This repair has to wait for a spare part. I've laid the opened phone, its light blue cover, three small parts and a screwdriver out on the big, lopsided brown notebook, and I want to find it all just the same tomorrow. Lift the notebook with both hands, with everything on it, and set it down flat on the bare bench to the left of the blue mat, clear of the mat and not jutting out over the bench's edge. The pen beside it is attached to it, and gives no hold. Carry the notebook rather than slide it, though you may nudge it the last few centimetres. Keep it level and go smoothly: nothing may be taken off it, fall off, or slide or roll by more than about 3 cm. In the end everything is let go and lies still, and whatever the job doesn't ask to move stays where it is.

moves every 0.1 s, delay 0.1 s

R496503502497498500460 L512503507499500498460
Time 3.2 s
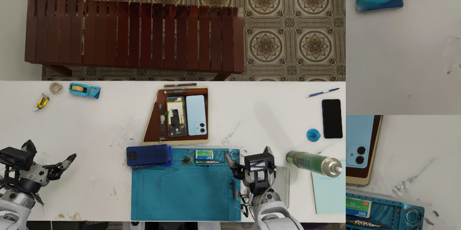C586 R558666239484557580598499520121e578661118 L411663241522558579596501472120e414654122

R493506503495496500460 L525505513498501496460
R491507505494495499460 L534507516498502494460
R491509505494495499460 L534508517498501494476
R491508506494495500469 L534508517498501494488
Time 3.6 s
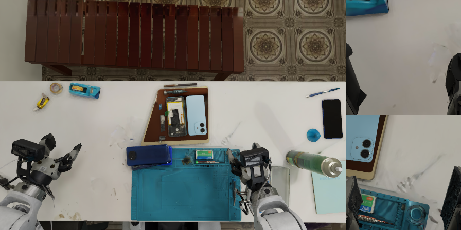C586 R555668240480563575597500525069e578661122 L421665245526559577596495472073e417655127

R495506504495497500484 L525505512499501495500
R495506504495497499500 L524506512498501495500
R492510504494495499500 L528508515498501494500
R491511505493495499500e511495519 L534509517498502494500
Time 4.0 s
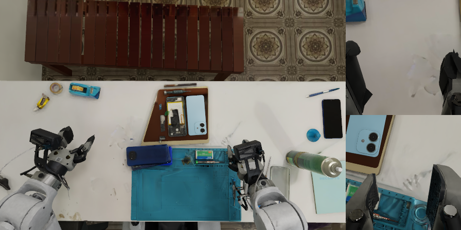C586 R552672241476569568595502531046e579660128 L431668251531559575595487472066e422656132

R495507504496497499500e513495513 L521506511498501496500
R496507504496497499500 L521506511498501496500
R493511503493495500500 L527509514498501494500
R492512504492495500500 L532511515498501493500
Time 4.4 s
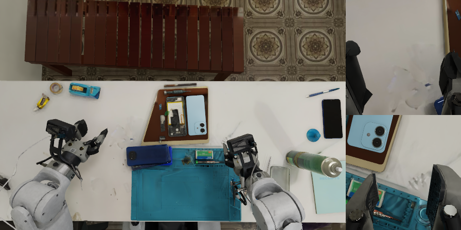C586 R549675243472575561593505537046e582659134 L441671256536559573593479471066e426656137

R493512505493495499500e511492520 L530512515497501493500
R491514505492494499500e514490522 L531513516497501493500
R496513505493495498500 L528511514498501494500
R494514505493495499500 L528513513497502493500
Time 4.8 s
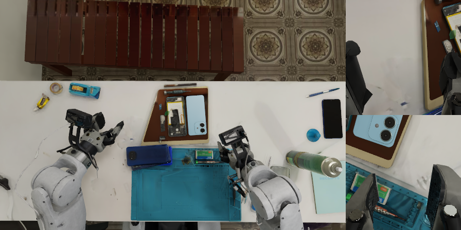C586 R546681244468581549590509543046e585656142 L453676262542558570591469471066e431656143

R492517504492494500500 L529515514497502492500
R493514503493495500500e510489519 L524512512498501494500
R494514503492495499500e512486521 L524513511497501494500
R497519504491493498500 L527516513497501492500
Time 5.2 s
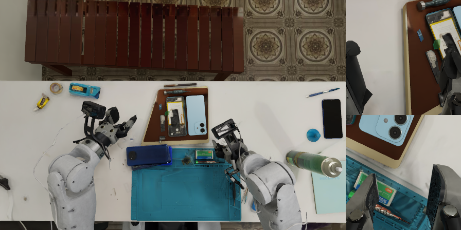C586 R543687246465586538586514549046e586653149 L463682267548556567587460471066e436655148

R496515504494495499500 L522513510498501494500
R495516504493496499500 L521515509497502494500
R493518503491494500500e502486523 L522516511497502493500
R495515502493495500500e507485520 L518514509497501494500
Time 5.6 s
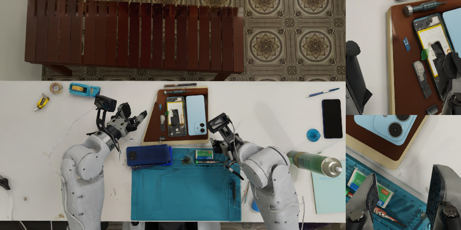C586 R540694247463589525582519555046e585650157 L472688271555554564582451471066e439653153

R502513503495496498500 L514511507498501495500
R499513502495496499500 L512510506498501495500
R497512502495497499500 L511510505498500495500
R497509501496498500500e502489513 L509508505499500496500
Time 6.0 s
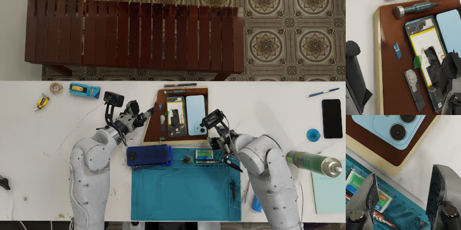C586 R540699248462591515578523558046e586645163 L478693273559552562578444472066e440650158

R498505501e508489509 L506504503
R504505502498499498500 L504503502499500498500
R501506501498498499500 L505503503
R498506500498498500500 L505505503499500498500
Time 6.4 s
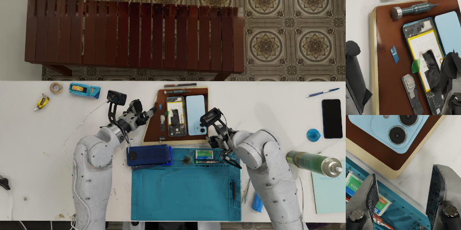C586 R539702248462592511577525559046e586642167 L480696274561551561576441473066e441649160

R498506500498499500500e501492508 L505504503499501497500
R498505501497499500500e502490510 L505504502
R503505502498499498500 L504504503500500498500
R502503501 L503502502
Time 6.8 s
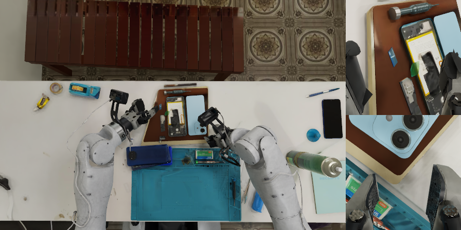C586 R538704248462592507576527560046e586640170 L482698275563550560574439473066e441648162

hold
hold
hold
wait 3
R498504500496501499512 L501504498
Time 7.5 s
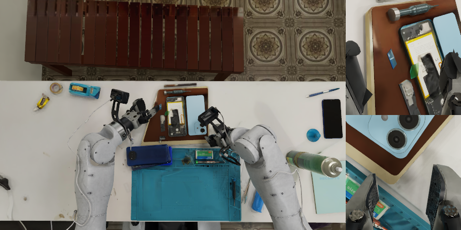C586 R538705248462592506576527560046e585639171 L482698276563549560574438473066e441647163

R497508500493502497512 L501509496
R497509500492503495507 L501515493
R498510500492503495500 L501517493
R499506501495502497500e492488513 L501512495
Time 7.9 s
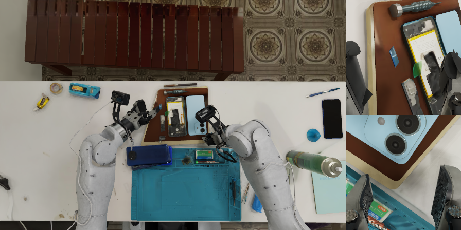C586 R537708248467594498579529555057e580638175 L483701274563548560573438473066e441648162

R500505501496501498500e495488511 L501510496
R503506501497501497500 L500510497
R501507500497501498500 L500511496
R499503501 L499506498
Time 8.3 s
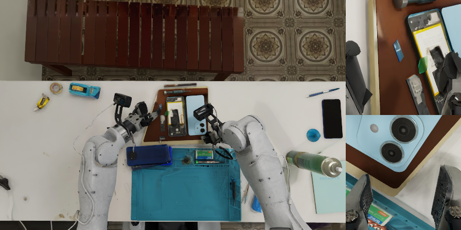C586 R536711248470595493580529552057e577634179 L483705273563549560573438473066e441648162

R501503501 L499506499
R501504501 L498507500
R501505500e501494504 L498508499
R502507499e501494504 L498506500
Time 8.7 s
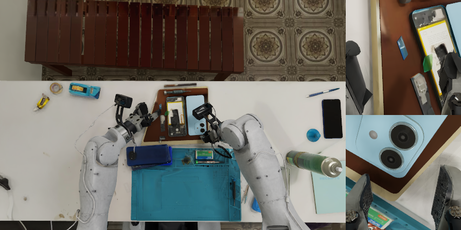C586 R536711249470595493580529552057e575634180 L483707273563549560573438473066e441647163

R500500500500500500500 L500500500
R500500500500500500500 L500500500
R500500499
R501498499 L500502499
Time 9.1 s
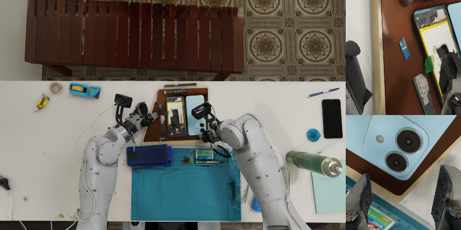C586 R535711249468595493580530552057e575633180 L483708273563549560574438473066e441647163

R501498500
hold
hold
hold
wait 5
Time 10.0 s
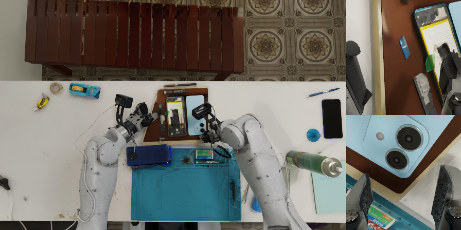C586 R535711249468595493580530552057e575633180 L483708273563549560574438473066e441647163

R501500499499501499500 L499501499
R503499499499501498500
R502501500 L500501498
R502503500 L501501498
R502504500 L502502499
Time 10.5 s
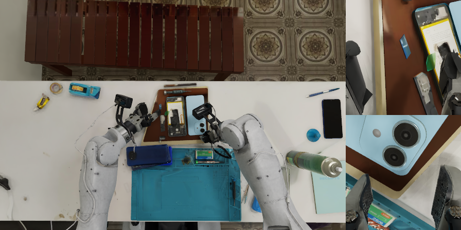C586 R536711249470595493581530551057e576633180 L483708273563549560574438473066e441647163

R500504500e501494504 L502502499
R499504500e500494504 L503501499
R502504500 L504500499
R501504499 L506500499
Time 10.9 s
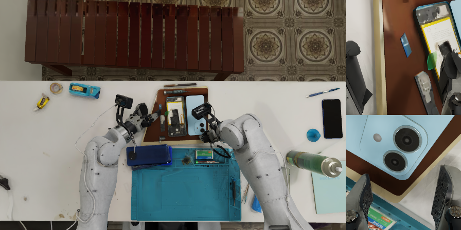C586 R535712249469595493581530551057e576632181 L483709272563549560574438473066e441647163

R499504499 L506500499
R498504499 L505500498
R497504498 L505500498
R496503498 L505501498
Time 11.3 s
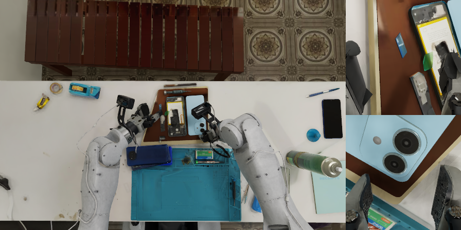C586 R535712249470595493581530551057e575631181 L485708272563549560574438473066e442648163

R495503498e500495503 L505500499500501499500
R495502498e501495503 L505500499
R495502498500498501500 L506500498
R494502498 L506500498
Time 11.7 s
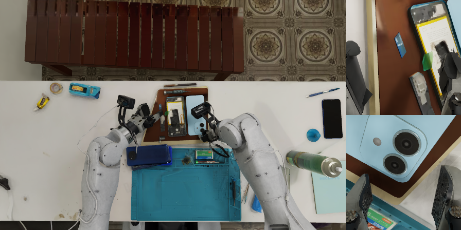C586 R535712249470595493581529550057e576630182 L485709272563549560574438473066e442648163

R494502498 L506500498
R494502498 L506499498
R494502498 L506499498
R494502498 L506500498
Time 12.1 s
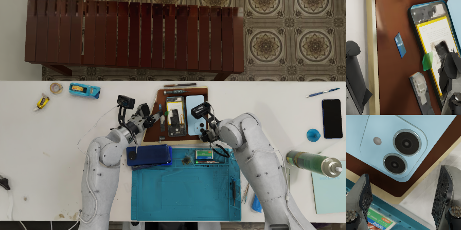C586 R535712249470595493581530551057e576630182 L485709272563549560574438473066e442648163

R494502498 L505500498
R494502498 L505499499
R494502498 L505499499
R494502498 L505500498
R494502498 L505500498
R494502498 L505499499
R494502498 L505499499
R494502498 L505500498
R494500499 L505500498
R494497500 L504500498
R493497500 L505500498
R492497500 L506500498
R491497500 L506500498
R490496501501499502500 L506499498
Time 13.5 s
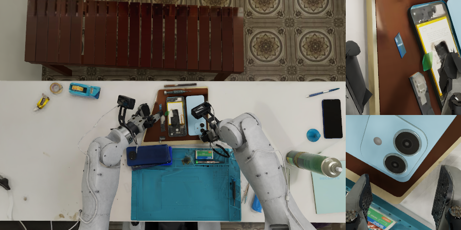C586 R535711249470595492581530550058e576630182 L485709272563549560574438473066e442648162

R489496502501499502500e501495503 L506499499
R489496502501498503500e500494504 L507498500500501499500
R489495504502498502500 L507497502
R488494506 L507496503
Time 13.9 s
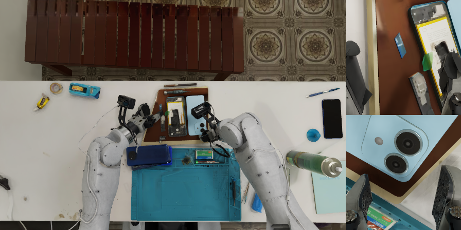C586 R535711249470595492581530551058e576628183 L486709272563549560574438473066e442648163

R488494508 L507495505
R488494508 L506494506
R489494507 L506494506
R490493506 L505493505
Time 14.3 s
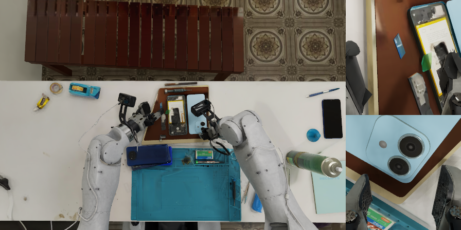C586 R534710252470595493581529551058e574627184 L486708274563550559574438473067e442646165

R490493504 L505491504
R491492503 L504491503
R492494501 L503493503
R493496501 L502495502
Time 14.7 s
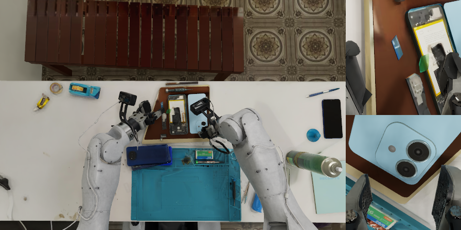C586 R533708253469595493580530552058e573626185 L487706275564549559573438472066e443646166

R497499501 L500497501
L498499501
L498500501
L497500501
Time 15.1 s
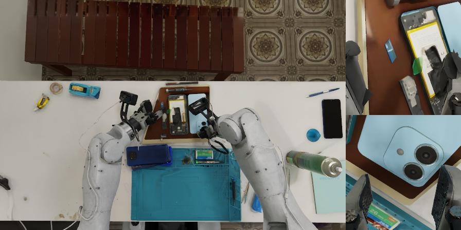C586 R532708253468595493580531552058e573626185 L488705275565548559573438472066e443646166

L498500501
L498500501
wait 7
R503492500508500503506 L497499499
R506484500516500505506 L494499498
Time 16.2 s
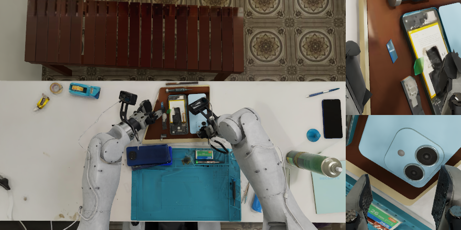C586 R531707254467594496580530553058e575627184 L488705275564549559573438472066e443646166

R511483497518499505500 L492500497
R508484496518499505500 L493501497
R506487496518499505500 L495502496
R506490496518500505500 L497503496
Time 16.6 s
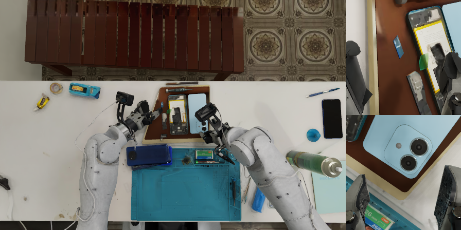C586 R534699254461590521578520559063e594630173 L485705274564549559573438472066e442646164

R503496495503515508500 L498505495
R501501495488530512500 L499505495
R499501498481539516500 L499505495
R498500497479544518500 L499505495
